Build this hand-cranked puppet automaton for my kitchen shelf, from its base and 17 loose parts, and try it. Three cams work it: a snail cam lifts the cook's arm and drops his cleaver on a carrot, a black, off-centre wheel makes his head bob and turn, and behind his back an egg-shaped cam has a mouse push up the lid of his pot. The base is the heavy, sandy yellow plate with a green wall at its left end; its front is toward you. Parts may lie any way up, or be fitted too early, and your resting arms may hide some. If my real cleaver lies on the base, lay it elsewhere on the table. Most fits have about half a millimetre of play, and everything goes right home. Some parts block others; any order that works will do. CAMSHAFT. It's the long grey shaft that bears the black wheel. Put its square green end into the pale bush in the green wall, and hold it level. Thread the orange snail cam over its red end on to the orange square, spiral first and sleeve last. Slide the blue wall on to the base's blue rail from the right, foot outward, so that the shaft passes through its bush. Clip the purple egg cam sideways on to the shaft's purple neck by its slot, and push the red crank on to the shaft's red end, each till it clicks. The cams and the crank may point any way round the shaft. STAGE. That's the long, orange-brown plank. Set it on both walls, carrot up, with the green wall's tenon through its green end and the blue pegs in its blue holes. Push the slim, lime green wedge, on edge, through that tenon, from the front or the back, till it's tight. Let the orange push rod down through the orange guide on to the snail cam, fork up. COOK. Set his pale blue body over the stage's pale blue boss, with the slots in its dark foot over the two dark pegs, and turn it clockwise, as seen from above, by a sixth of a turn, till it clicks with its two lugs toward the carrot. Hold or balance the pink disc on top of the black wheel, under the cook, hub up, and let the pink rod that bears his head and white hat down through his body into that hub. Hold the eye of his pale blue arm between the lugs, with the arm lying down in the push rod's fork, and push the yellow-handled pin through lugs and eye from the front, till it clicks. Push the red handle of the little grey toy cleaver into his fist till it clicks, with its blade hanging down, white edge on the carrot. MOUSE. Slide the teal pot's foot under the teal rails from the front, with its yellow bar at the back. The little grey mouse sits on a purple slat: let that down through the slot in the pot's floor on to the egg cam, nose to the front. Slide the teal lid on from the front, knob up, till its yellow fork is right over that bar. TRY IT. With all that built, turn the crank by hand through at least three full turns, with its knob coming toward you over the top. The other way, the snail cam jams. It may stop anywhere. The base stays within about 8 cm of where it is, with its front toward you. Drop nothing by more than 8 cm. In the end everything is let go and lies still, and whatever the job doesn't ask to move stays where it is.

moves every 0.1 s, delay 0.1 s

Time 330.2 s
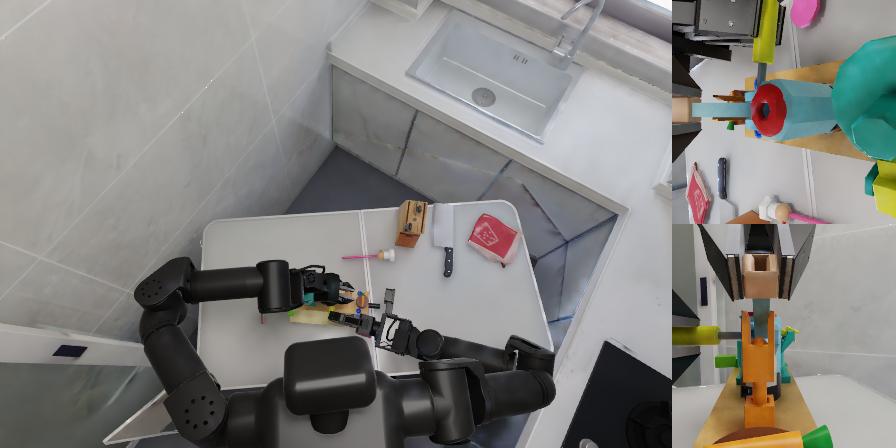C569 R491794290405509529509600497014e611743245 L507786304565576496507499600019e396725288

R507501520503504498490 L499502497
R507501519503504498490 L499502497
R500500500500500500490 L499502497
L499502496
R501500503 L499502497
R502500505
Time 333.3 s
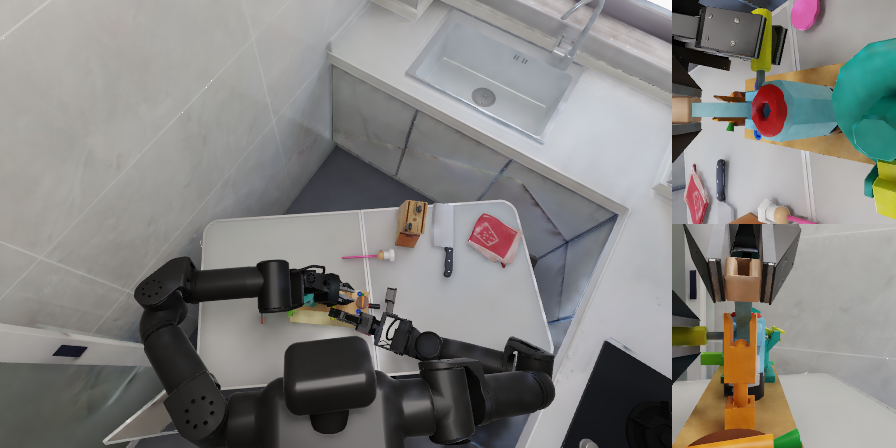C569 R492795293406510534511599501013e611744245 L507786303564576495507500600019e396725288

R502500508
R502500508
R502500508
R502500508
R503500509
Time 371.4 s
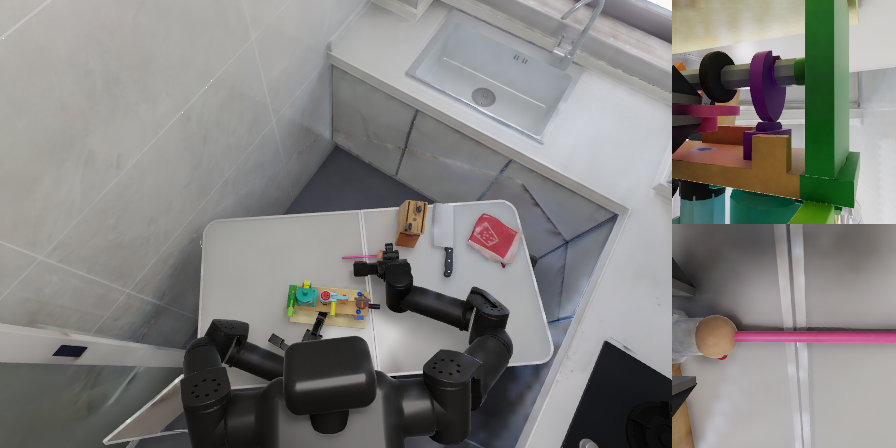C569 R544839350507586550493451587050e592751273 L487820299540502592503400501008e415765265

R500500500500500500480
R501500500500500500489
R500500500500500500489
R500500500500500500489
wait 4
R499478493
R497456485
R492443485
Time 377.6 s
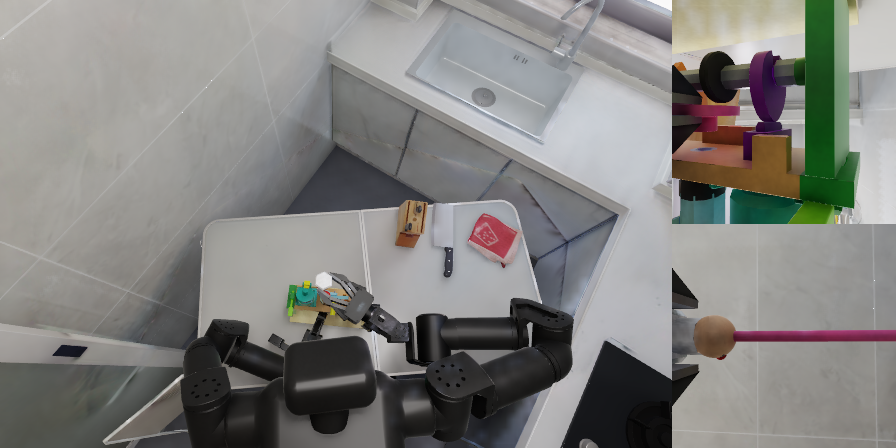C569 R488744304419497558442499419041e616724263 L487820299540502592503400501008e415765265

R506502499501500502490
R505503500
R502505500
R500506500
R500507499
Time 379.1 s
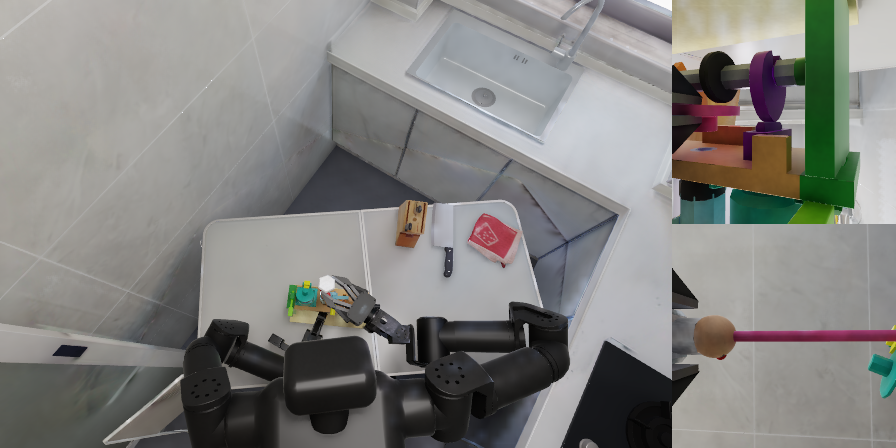C569 R490751304419495558442498418041e615727263 L487820299540502592503400501008e415765265

R500507500
R500507500
R500507500
R500507501
R500508501
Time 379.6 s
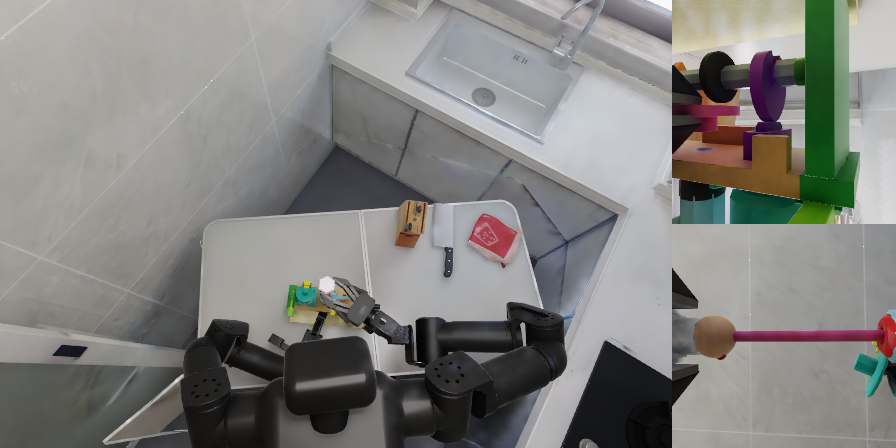C569 R489754304419495558442498418041e614728263 L487820299540502592503400501008e415765265

R500507500
R500507500
R500507500
R500507500
R500507500
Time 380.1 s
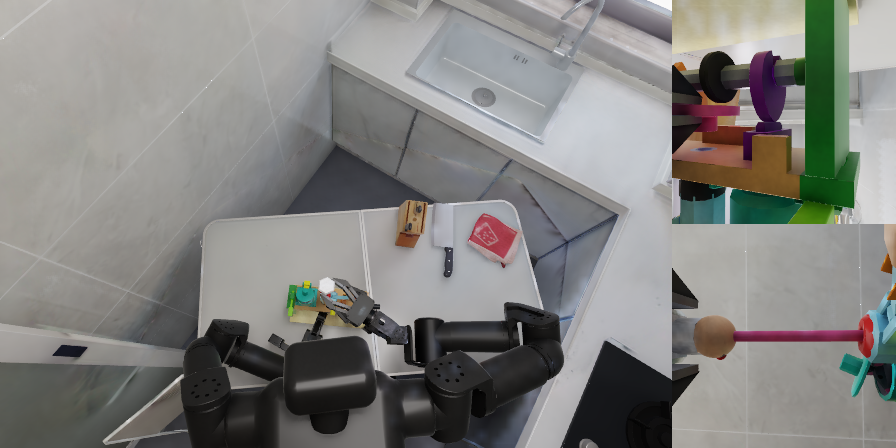C569 R489758304419495558442498418041e613730263 L487820299540502592503400501008e415765265

R500507500
R500507500
R500507500
R500508500
R500508500
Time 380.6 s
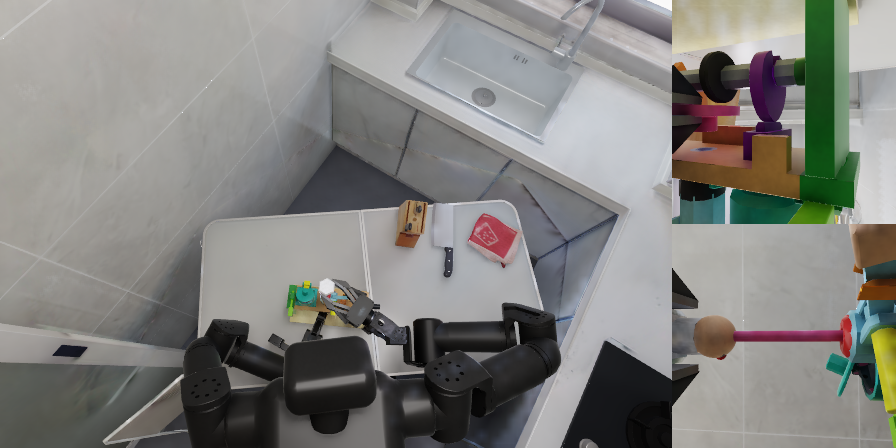C569 R489761304419495558442498418041e612732264 L487820299540502592503400501008e415765265

R500507500
R500507501
R500507501
R500507500
R500508500
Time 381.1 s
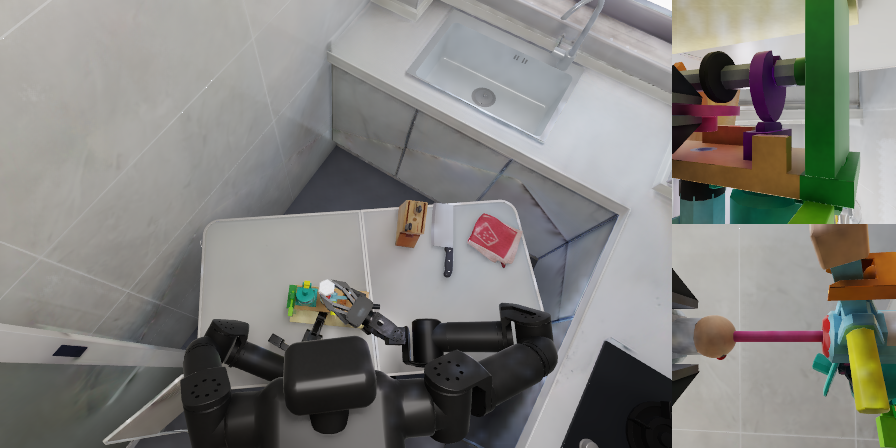C569 R489764304418495558442498418041e611734264 L487820299540502592503400501008e415765265

R500508500
R500507500
R500507500
R500507500e498507496
R500507500e498507496
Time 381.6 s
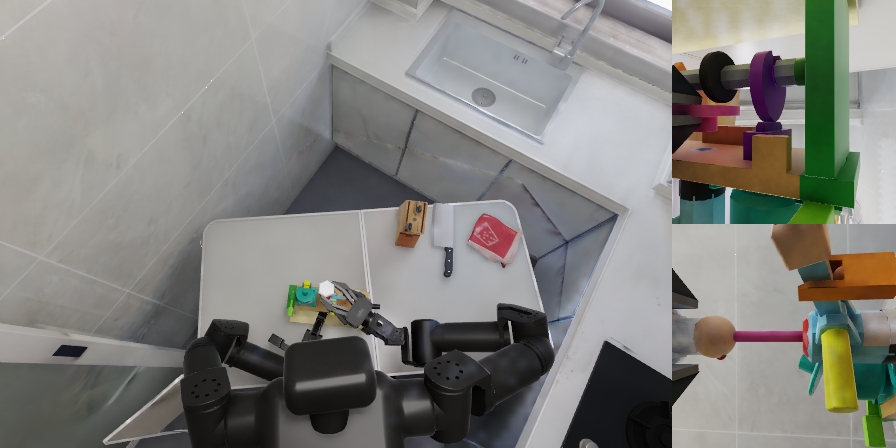C569 R489768304419495558442498418041e610735264 L487820299540502592503400501008e415765265

R500507501
R500507500
R500507500
R500507500
R500507500
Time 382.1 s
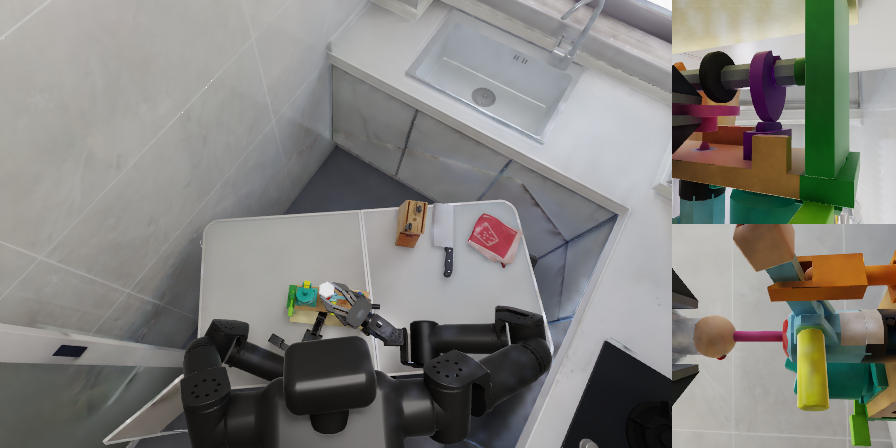C569 R489771304419495558442498418041e609738264 L487820299540502592503400501008e415765265

R500506500
R500506500
R500506500
R500506500
R500507500
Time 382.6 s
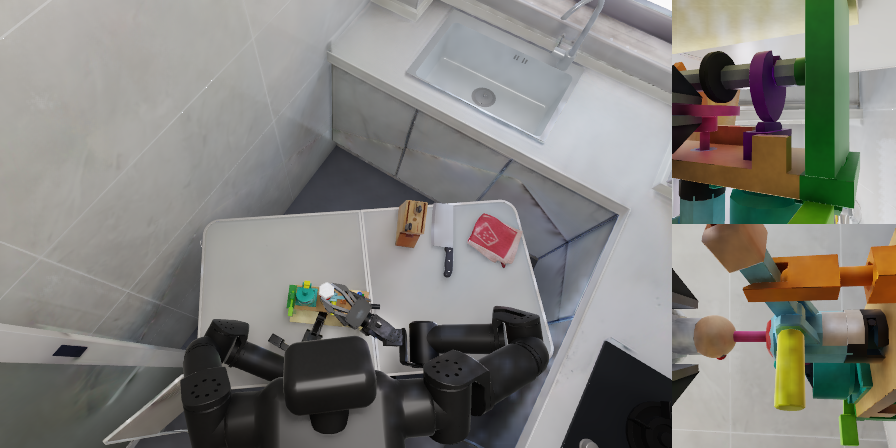C569 R489774304419495558442498418041e608739264 L487820299540502592503400501008e415765265

R500507500
R500507500
R500506500
R500506500
R500506500
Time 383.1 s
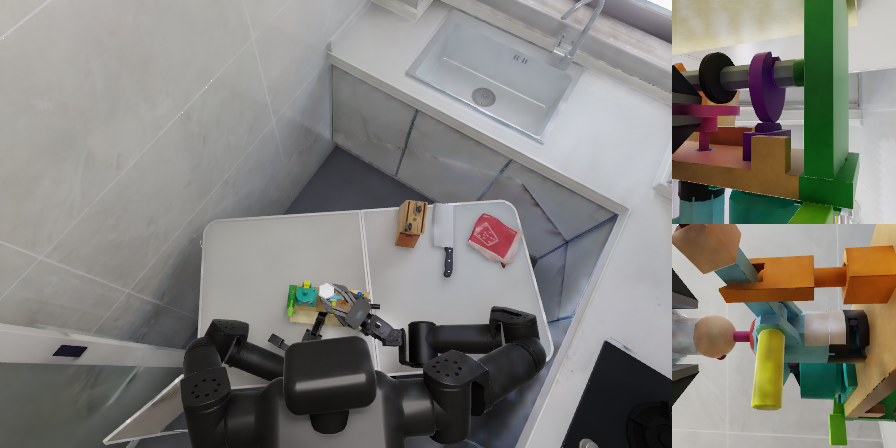C569 R489777304419495558442498418041e607741264 L487820299540502592503400501008e415765265

R500506500
R500505500
R500505500
R500504500
R501504500
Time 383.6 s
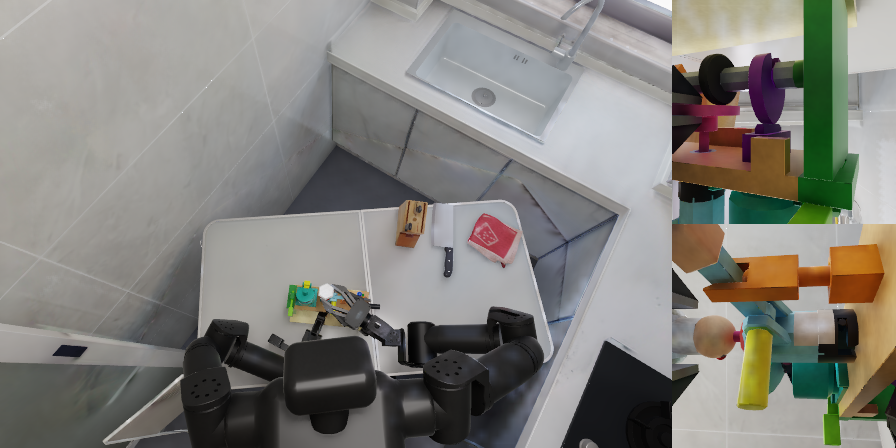C569 R488778304419494558442498418041e607741264 L487820299540502592503400501008e415765265

R501503500
R501503500
R501503500
R501503500
R500503500
R500503500
R501501500 L501500500500500500514
R501498500 L501501500500500500506
R501498499500500500514 L500502500
R501497499500500500512 L499503499
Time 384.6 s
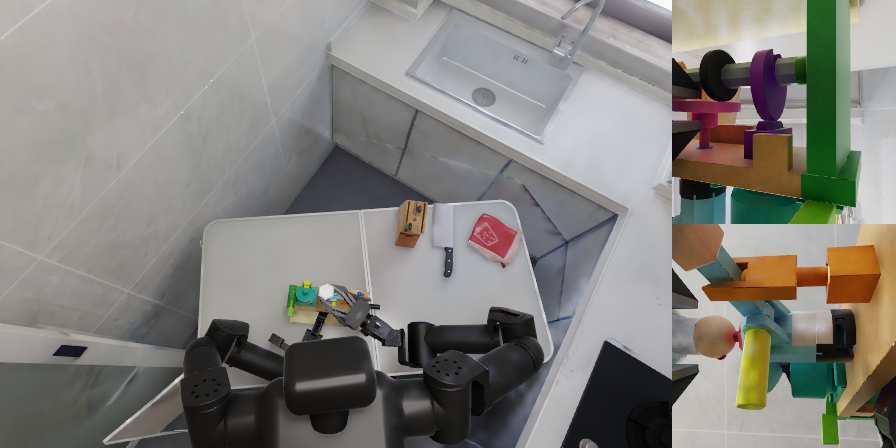C569 R488778304419495558442498418043e607741264 L487820300540501592502400500015e414766264

R505496497500500500509 L496503494
R509494493 L494503489
R516493488 L489503477
R521493484 L485503467
R522494483 L484504464
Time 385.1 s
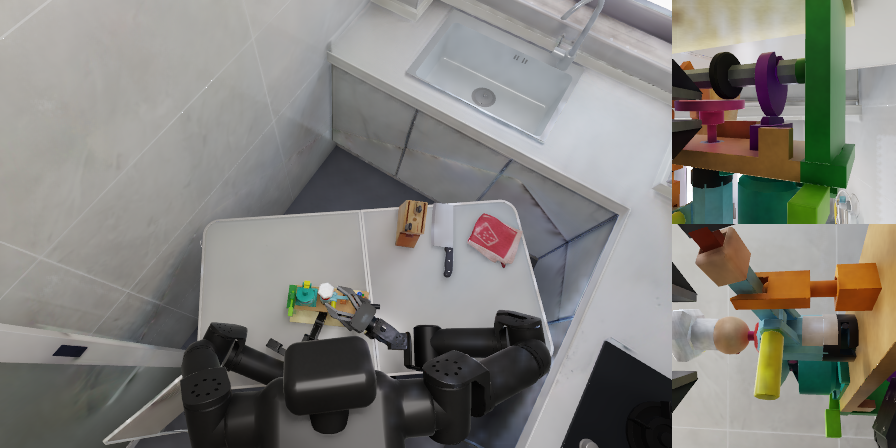C569 R495776300419495558442499419051e611735260 L484819292540500592502400499015e413766262

R520491487497497495500 L490505478
R519488491495494489500 L496505492
R523486497496493487500 L499503499
R524488499496492487500 L499503499
R528496502495492486484 L498503499
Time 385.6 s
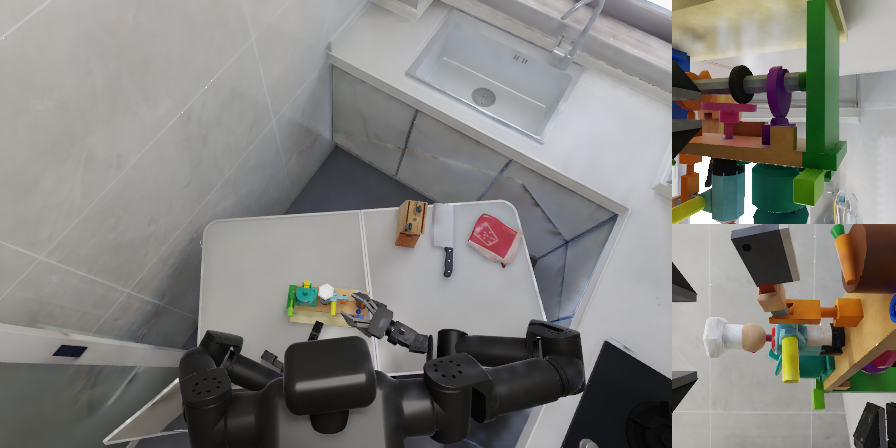C569 R506774295414516548452502413051e620719251 L482819287540501592502400500015e410767258

R530500504496492486484 L498503499
R530508506497493486489 L499503499
R529514507497493487500 L499502499
R520511506498495492500
R519515506498496492500
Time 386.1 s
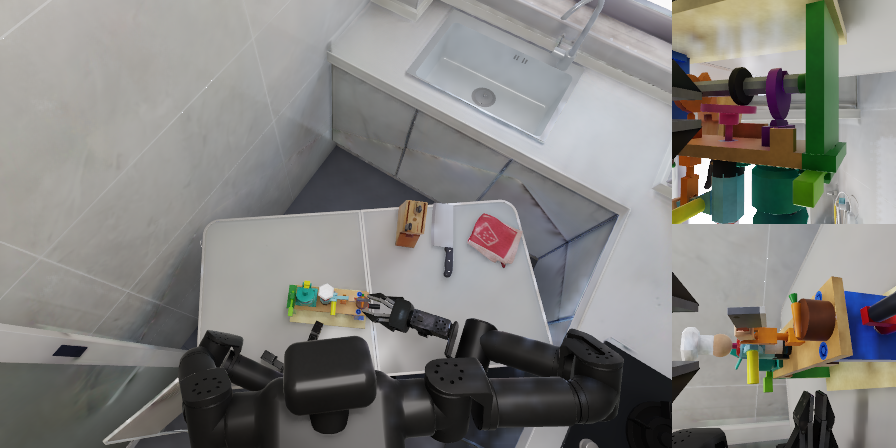C569 R520780296414538535464504407037e624705242 L482820287540502592502400501015e410767258

R520522504497495491500
R522524506498495490500
R519526505498495491500
R516528505497494491500
R515529505497494491500
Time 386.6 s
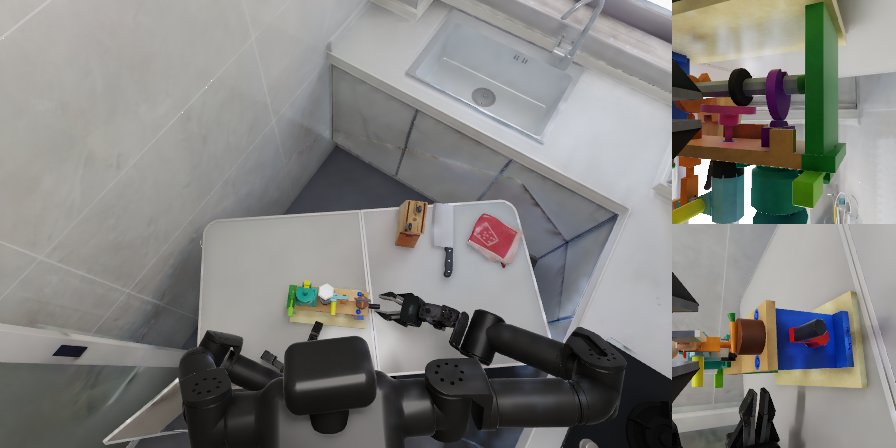C569 R530794297420555523474503403037e624706243 L482820287540502592503400501015e410767258

R511526505498494491500
R508523504498495492500
R504518504498496494500
R503515503499496495500
R501509503500497496500
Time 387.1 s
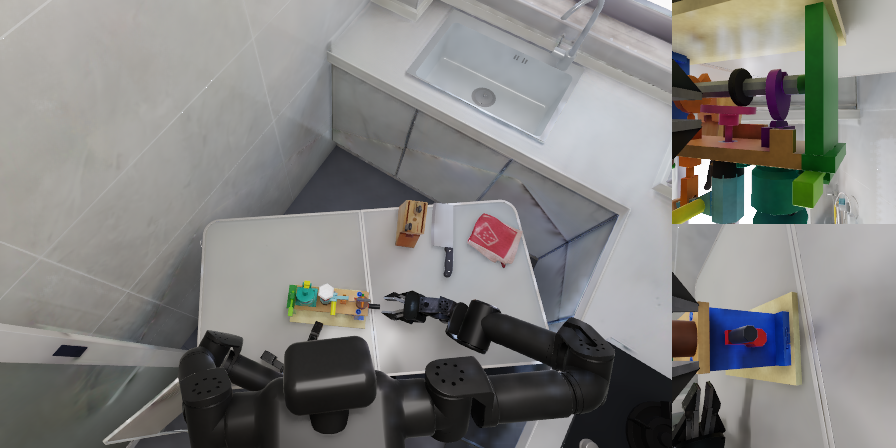C569 R535806298427566514482501402037e623710248 L482820287540502592503400501015e410767258

R500507503499497496500
R498507502499497496500
R497506503499497496500
R498504502499497497500
R497503503500497497500
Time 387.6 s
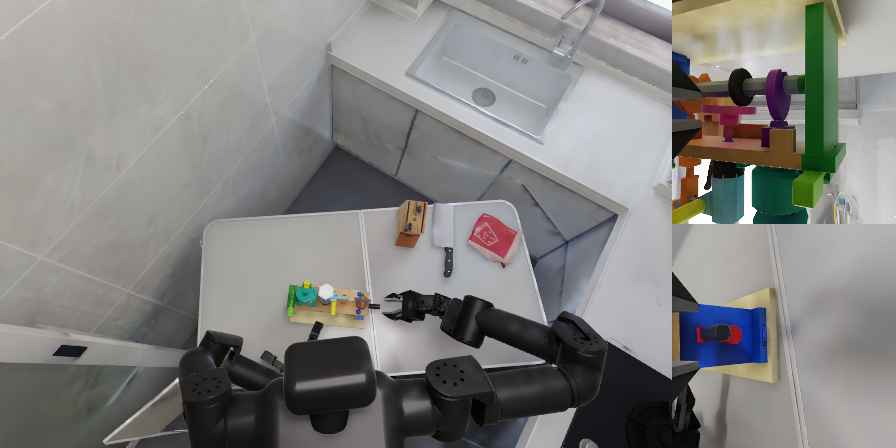C569 R535810298431572509487499401037e622713252 L482820287540502592503400501015e410767258

R498504503500497497500
R497504502499497497500
R498502503
R497499503
R498498502
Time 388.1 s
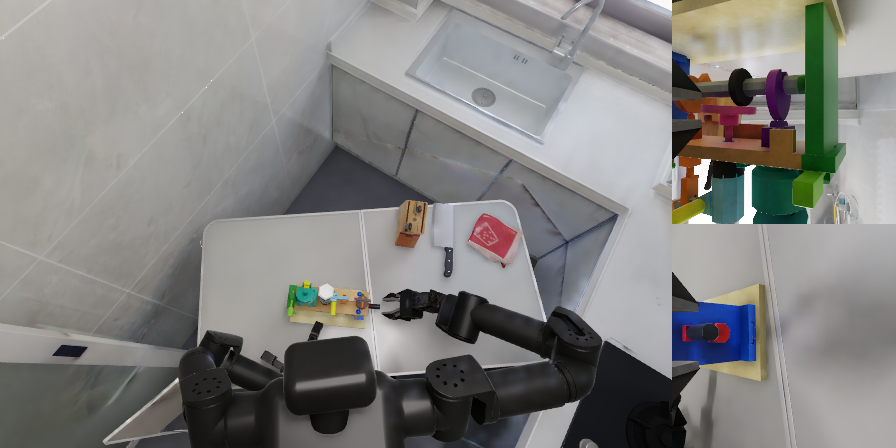C569 R535813299435575506490498401037e621714254 L482820287540502592503400501015e410767258

R498498502
R498498502
R498498502
R499498501
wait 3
R493506501
R487512503
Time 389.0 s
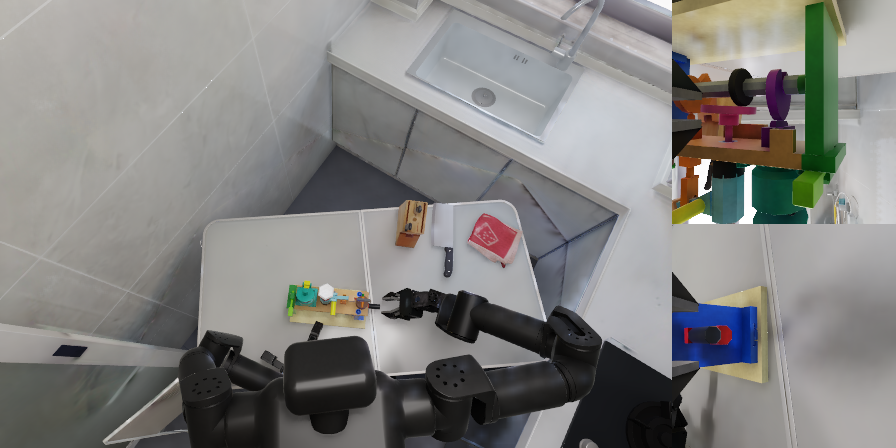C569 R534813299434575506490499401037e621715255 L482820287540502592503400501015e410767258

R486515502
R493510499
R496509499
R496509500
R494510499
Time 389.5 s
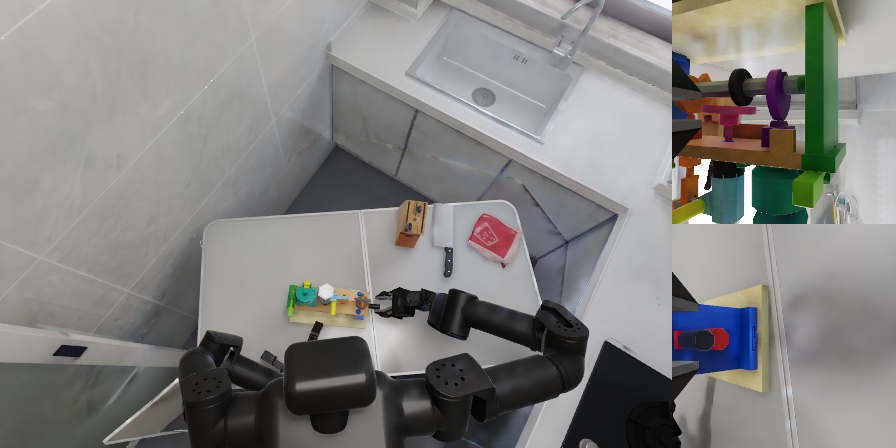C569 R529817301434575506490499400037e618720259 L482820287540502592503400501015e410767258

R495508499
R496508499
R497507499
R497508498
R497507498
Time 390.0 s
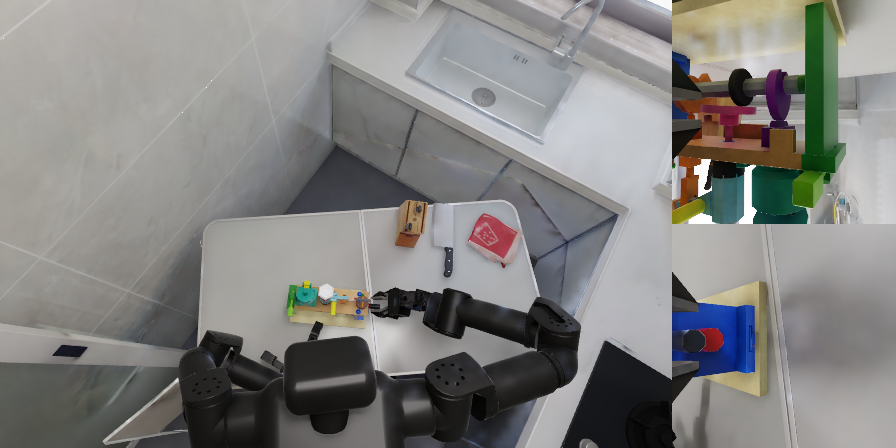C569 R526820301434575506490499400037e617722261 L482820287540502592503400501015e410767258

R499505498500500499471
R501503498500500499471
R501502498500501500481
R500502499500501500493
R500502498499500500493
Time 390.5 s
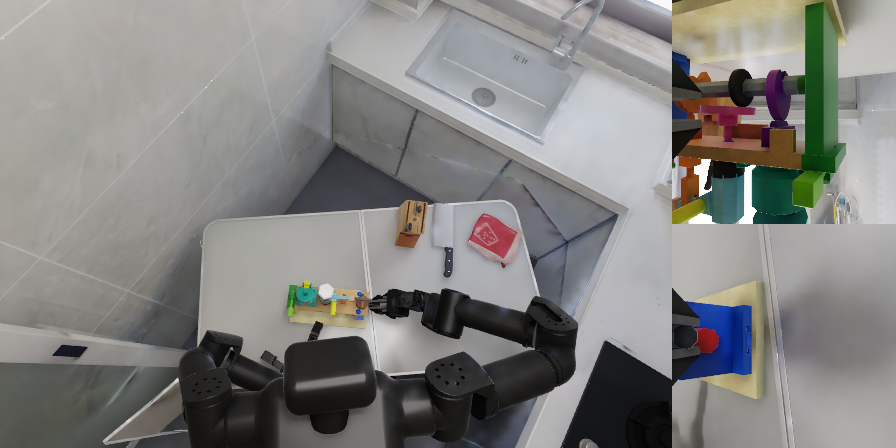C569 R526821301434575507490500401016e617723261 L482820287540502592503400501015e410767258

R500501498499500500493
R500501498
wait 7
R500501496500500500505
R499501492
R498505484
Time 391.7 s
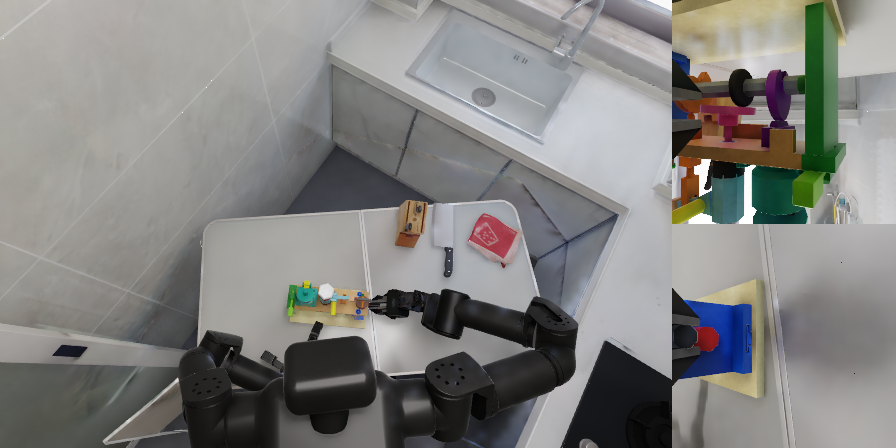C569 R526821300434575507490500401016e617723261 L482820287540502592503400501015e410767258

R497510478
R497518478
R497521483
R499522494
R500523500
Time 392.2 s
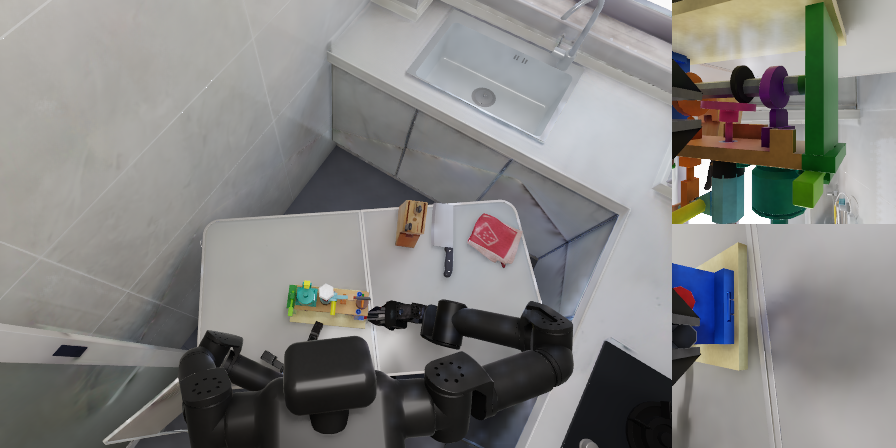C569 R525829292434575506490499400016e615726261 L482820287540502592503400501015e410767258

R501522507
R502521513
R503516518
R503511522
R504503524
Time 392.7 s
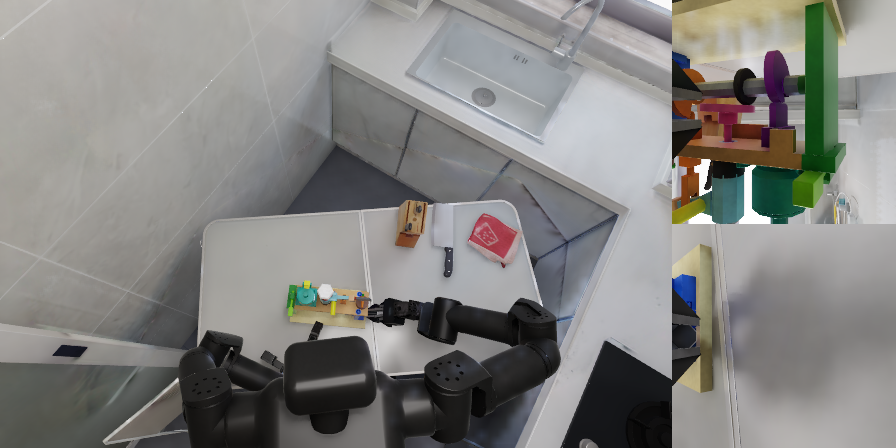C569 R525837298434575506490499400016e612731265 L482820287540502592503400501015e410767258

R504498525
R504491523
R504484523
R503478517
R502475512
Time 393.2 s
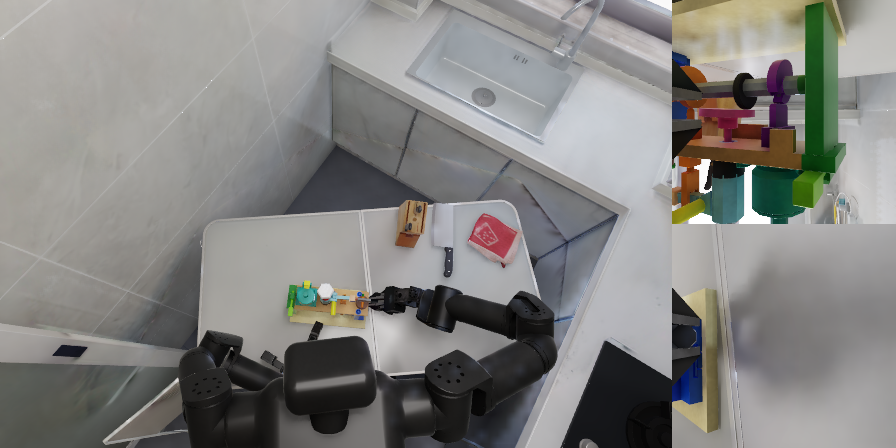C569 R526833307435575506490499400016e612730266 L482820287540502592503400501015e410767258

R501475502e509490491
R500476496e509490488
R498480489
R498483484
R497489479
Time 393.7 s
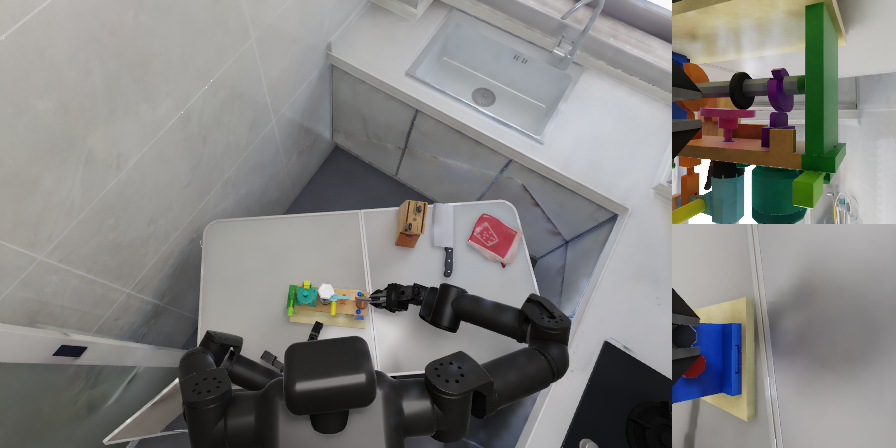C569 R527823305435575506490500401016e615726263 L482820287540502592503400501015e410767258

R496495477
R496503476
R496509476
R497517479
R497521485
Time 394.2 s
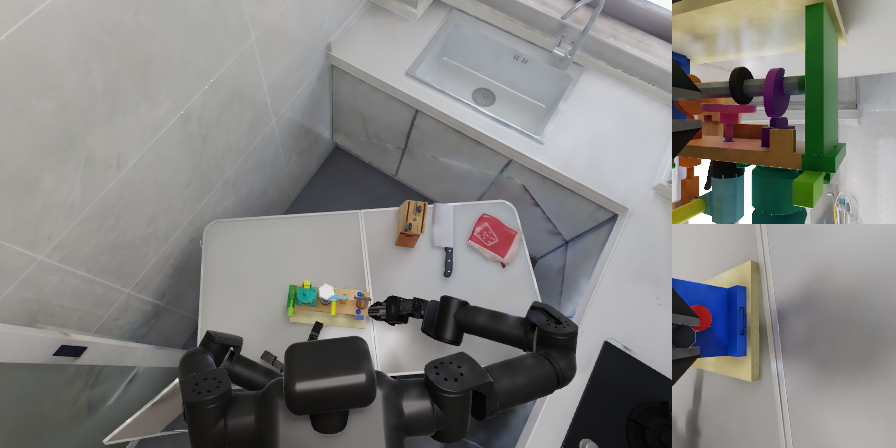C569 R525825294434575506490499400016e616725260 L482820287540502592503400501015e410767258

R499522495
R499523500
R501522508
R502520513
R503515519
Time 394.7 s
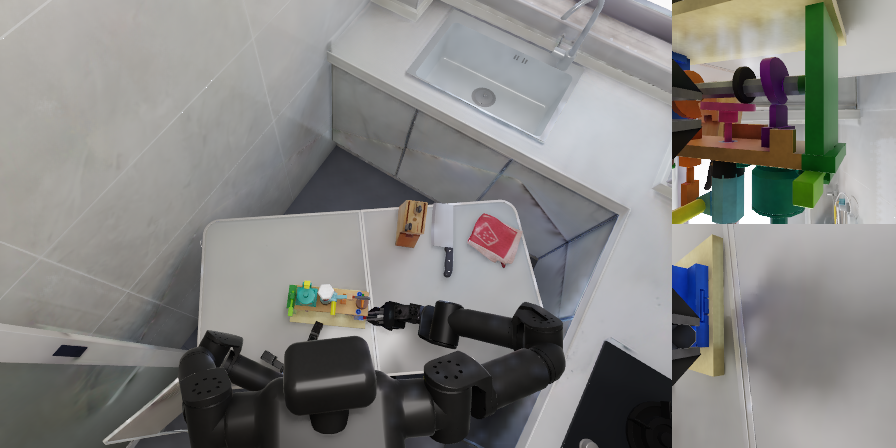C569 R525835295434575506490499400016e613731262 L482820287540502592503400501015e410767258

R503510522
R504503524
R504497525
R504490524
R504484523
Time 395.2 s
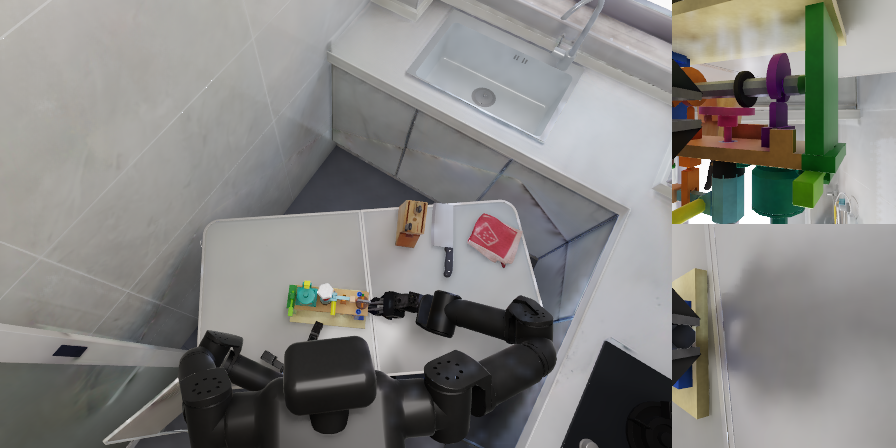C569 R526837304434575505491498400016e611732265 L482820287540502592503400501015e410767258

R503478517
R502475511
R501475502
R499475495e509489489
R498479488
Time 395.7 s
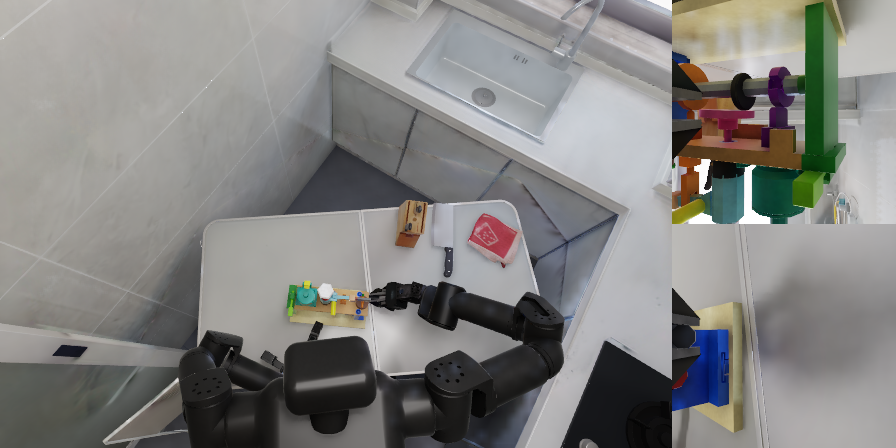C569 R527826307435576506490499401016e614728264 L482820287540502592503400501015e410767258

R497483483
R497490479
R496496477
R496504477
R496510476
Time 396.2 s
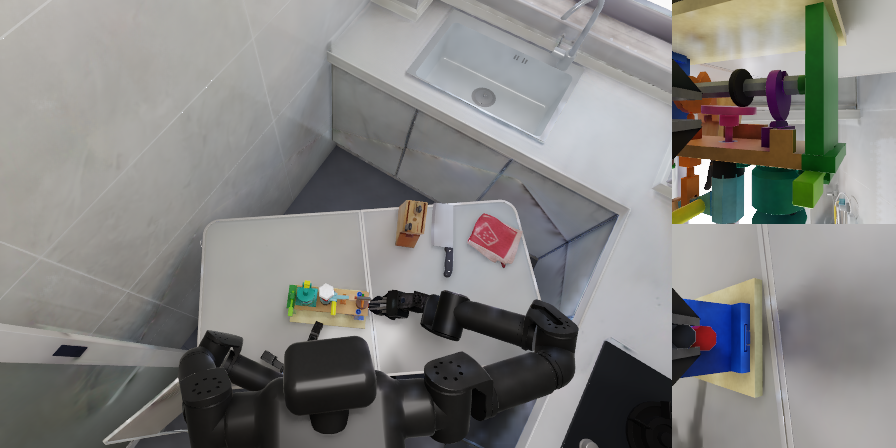C569 R526822299435575507490501401016e617725260 L482820287540502592503400501015e410767258

R497517479
R497521485
R498522495
R499523501
R500521509
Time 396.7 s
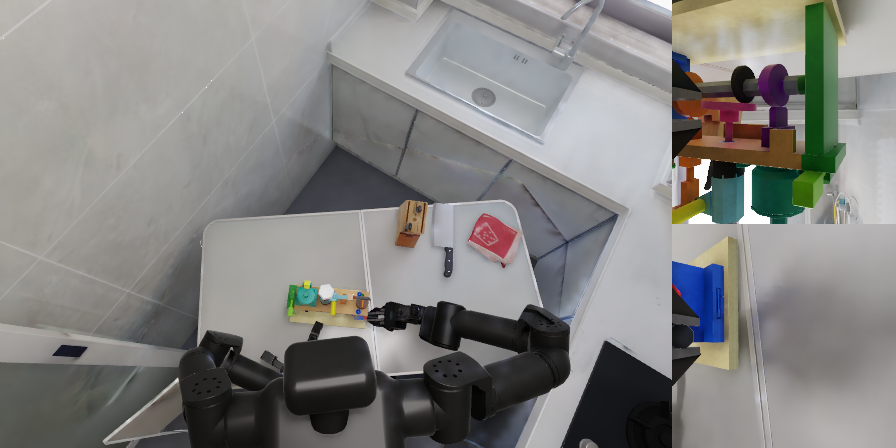C569 R525832293434575506490499400016e615729260 L482820287540502592503400501015e410767258

R501519514
R502514519
R503509523
R504501525
R504496526
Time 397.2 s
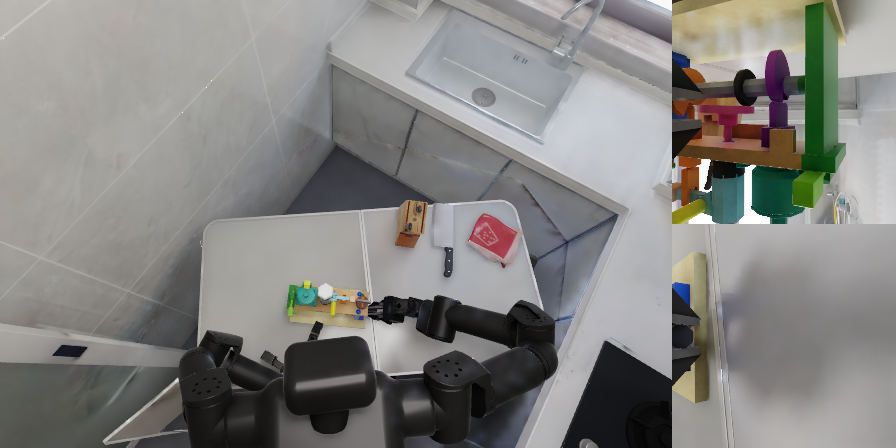C569 R525838300434575505491498400016e612734263 L482820287540502592503400501015e410767258

R504488525
R503482523
R502477516e505492497
R501475509e507491494
R499475500
